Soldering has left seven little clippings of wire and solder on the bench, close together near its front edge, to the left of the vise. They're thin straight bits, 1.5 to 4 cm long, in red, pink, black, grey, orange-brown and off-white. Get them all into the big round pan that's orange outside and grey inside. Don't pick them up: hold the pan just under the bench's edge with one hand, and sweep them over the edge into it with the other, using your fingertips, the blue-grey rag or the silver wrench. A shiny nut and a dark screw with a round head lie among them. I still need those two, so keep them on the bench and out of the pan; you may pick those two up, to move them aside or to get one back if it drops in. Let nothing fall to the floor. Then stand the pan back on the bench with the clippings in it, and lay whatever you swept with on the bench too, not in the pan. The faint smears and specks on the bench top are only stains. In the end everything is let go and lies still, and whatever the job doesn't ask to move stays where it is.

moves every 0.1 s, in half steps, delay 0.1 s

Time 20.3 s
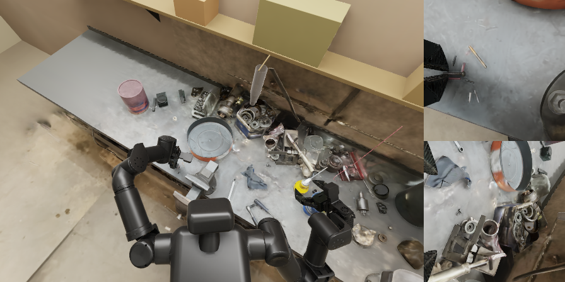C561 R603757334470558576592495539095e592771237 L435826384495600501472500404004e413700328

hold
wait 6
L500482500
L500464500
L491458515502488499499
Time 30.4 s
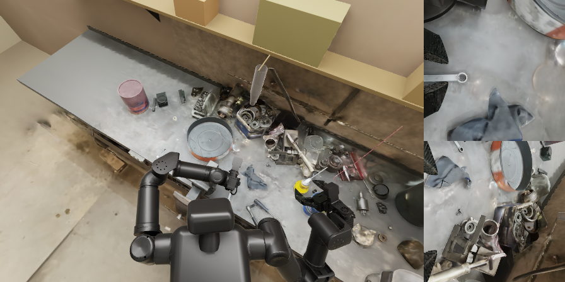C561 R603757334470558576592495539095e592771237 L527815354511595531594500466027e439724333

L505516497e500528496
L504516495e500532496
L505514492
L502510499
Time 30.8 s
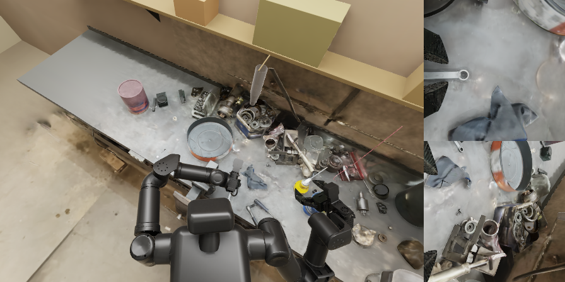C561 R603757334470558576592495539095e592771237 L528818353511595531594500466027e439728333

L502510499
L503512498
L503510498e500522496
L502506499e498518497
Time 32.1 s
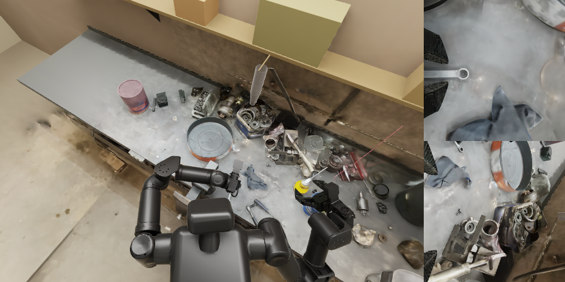C561 R603757334470558576592495539095e592771237 L528822353511595531594500466027e440733332

L501512502
L499510503
L499510503
L501510502
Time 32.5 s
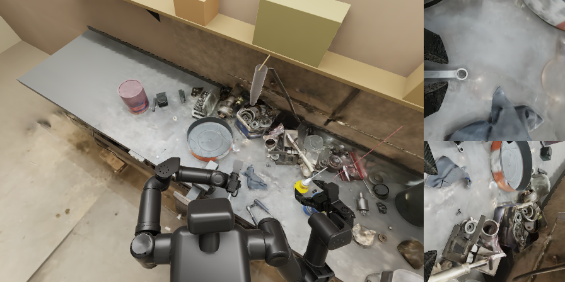C561 R603757334470558576592495539095e592771237 L528824354511595531594500466027e440735331

L501508502
L502508499e500516496
L502508499e499518494
L502508499
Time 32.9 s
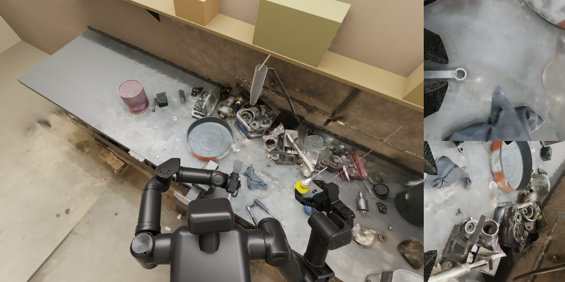C561 R603757334470558576592495539095e592771237 L529825354511595531594500466027e440737331

L499506503
L499506503
L500506500
L500506500
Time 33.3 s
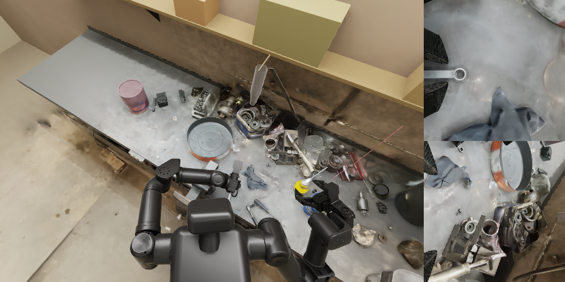C561 R603757334470558576592495539095e592771237 L528826354511595531594500466027e440738330

L502508499
L500500500
L500500500
hold
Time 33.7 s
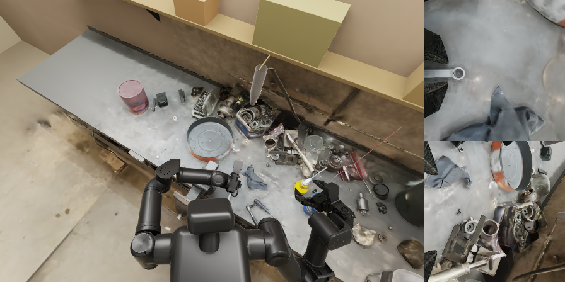C561 R603757334470558576592495539095e592771237 L529826355511595531594500466027e440738330

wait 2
L500500500
L500498500
L500498500500500500474
L500498500502500499474
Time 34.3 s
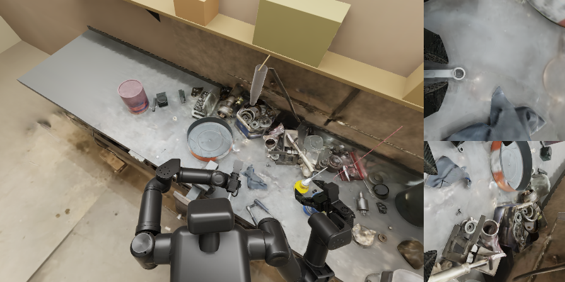C561 R603757334470558576592495539095e592771237 L529826355511595530594500466023e441738330

L500500500500500500482
L497502499500500500489
L498500501500500500489
L499500498500500500489
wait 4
L500482500
L500464500
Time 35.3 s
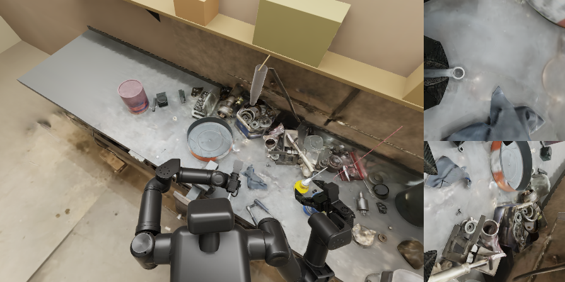C561 R603757334470558576592495539095e592771237 L529826354511595530594500466012e440737330

L506436513502510499490
L508420521502518499490
L509408534503526498490
L511404540503532498490
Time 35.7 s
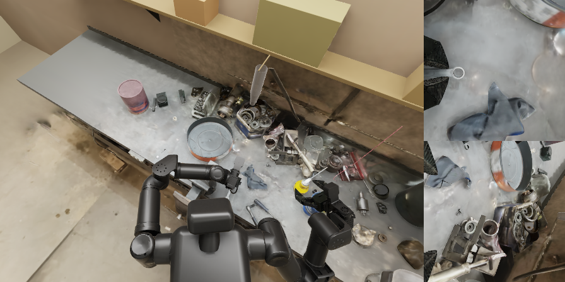C561 R603757334470558576592495539095e592771237 L529814355513595528590500457012e439730332

L498402553502534499490
L488402560502534499490
L467428561504520500490
L452452556504510500490
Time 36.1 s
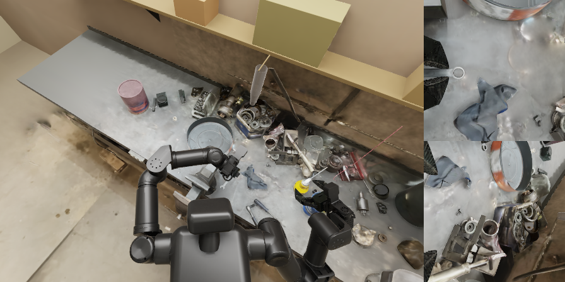C561 R603757334470558576592495539095e592771237 L527797364521595524577500436012e438716334

L447468547502510499490
L471478532
L466488528
L450494529
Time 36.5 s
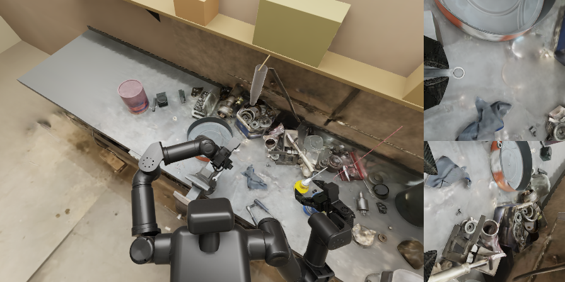C561 R603757334470558576592495539095e592771237 L519792371522595524573500432012e432711334

L437494542
L464494525
L464494525
L451494531
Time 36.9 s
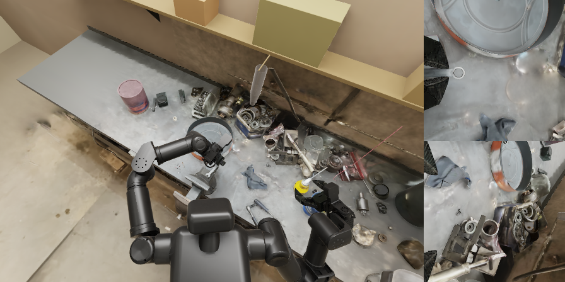C561 R603757334470558576592495539095e592771237 L509792377522595524573500431012e426711333

L437494542
L462492526
L462492526
L451494531
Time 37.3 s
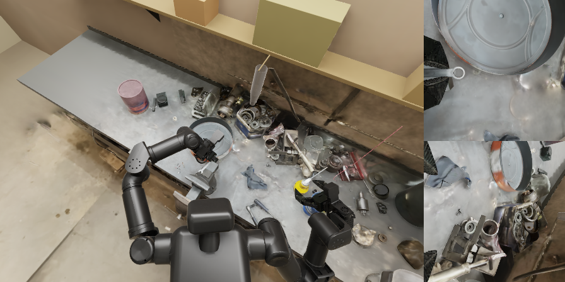C561 R603757334470558576592495539095e592771237 L499792382522595524573500431012e420710332

L435494543
L462494526
L461494524
L450496529
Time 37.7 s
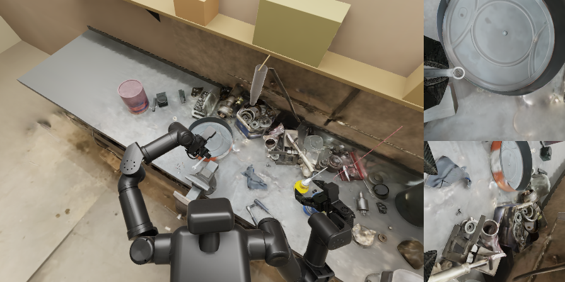C561 R603757334470558576592495539095e592771237 L488792388522595524573500431012e416710331

L434496538
L462494522
L462508503
L449522489
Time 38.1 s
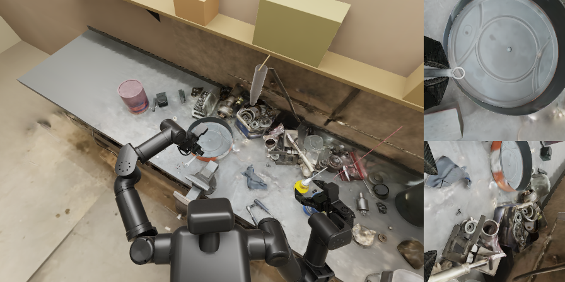C561 R603757334470558576592495539095e592771237 L478793393522594524573500432012e411710329

L438532487
L455542476
L466550467
L470556462
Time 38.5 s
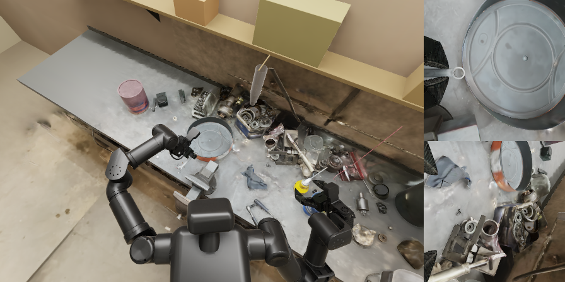C561 R603757334470558576592495539095e592771237 L467800390522594524573500432012e402713325

L482534478
L493540488
L501552497
L495564489
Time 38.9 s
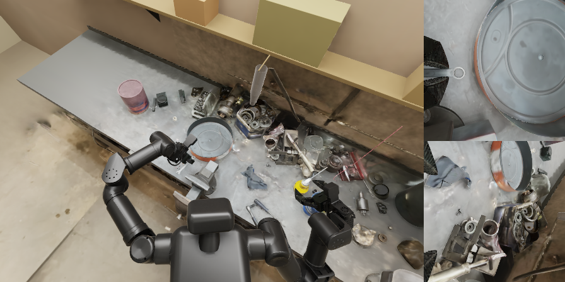C561 R603757334470558576592495539095e592771237 L464809386522594525573501432012e397718322

L497544492
L500534496
L501530502
L503530501
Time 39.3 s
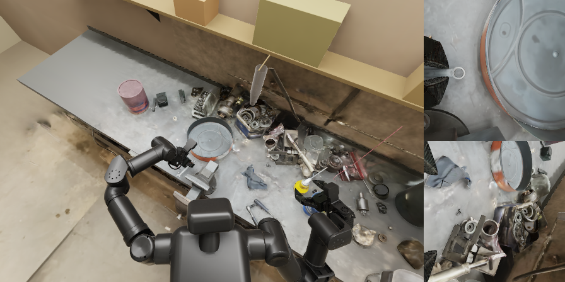C561 R603757334470558576592495539095e592771237 L463819385522594524573500432012e397722322

L504522500
L503516501
L502512503
L504510502
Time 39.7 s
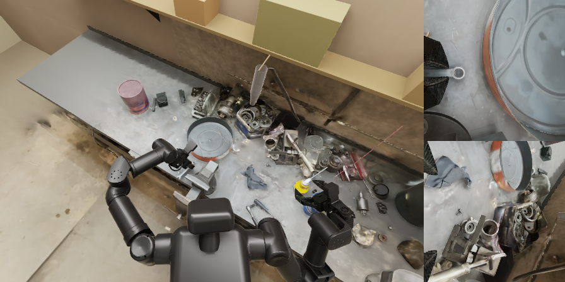C561 R603757334470558576592495539095e592771237 L463823385522595524573500432012e398724322

L504508502
L504508502
L504508502
L504510502
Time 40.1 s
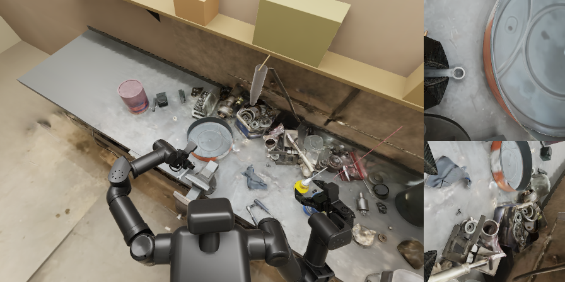C561 R603757334470558576592495539095e592771237 L463825385522595524573500432012e398725322

L504506502
L503502501
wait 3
L497502502
L493502504
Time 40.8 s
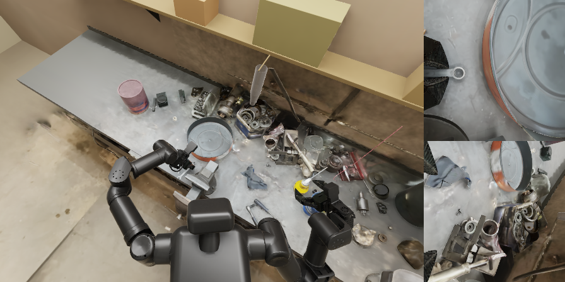C561 R603757334470558576592495539095e592771237 L463826385523594524573500432012e398726322

L488500507
L485500510
L480500513
L475502516501496502490
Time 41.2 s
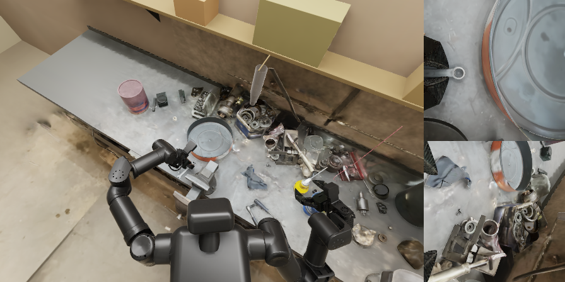C561 R603757334470558576592495539095e592771237 L462826386523594524573500431012e398725322

L469502522501492502490
L466504526498492501490
L464504525498492501490
L462508526501492502490
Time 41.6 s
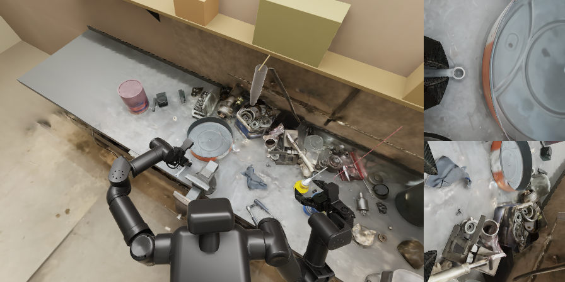C561 R603757334470558576592495539095e592771237 L458826391523594525575499434012e398725322

L463506523501494502490
L456506527499492503490
L450504529500490504490
L441504537500488504490
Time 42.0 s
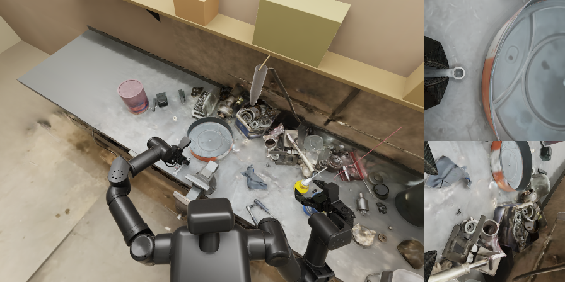C561 R603757334470558576592495539095e592771237 L454826393523594525577498436012e398725322

L439500535500488504490
L426506548500486504490
L431506545503486505490
L470506521500494500490
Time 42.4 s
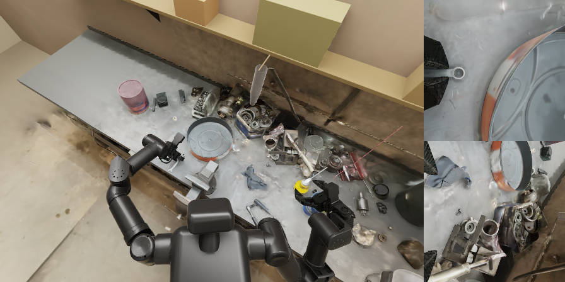C561 R603757334470558576592495539095e592771237 L445826400520594527581500442012e399724322

L480504513
L478504509499496503490
L476502510
L474500511499496503490
